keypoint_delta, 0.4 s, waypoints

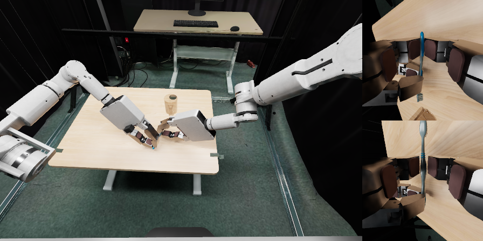R -97 693 544, -73 60 34, 57 80 -19, 22. L -121 697 466, 57 80 -18, -76 60 24, 15. Base. Camera 732, 0 74 67, 100 -1 0

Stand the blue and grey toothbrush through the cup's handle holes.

R498501502502503500497496501 L500500501504497498497503500 B500500500
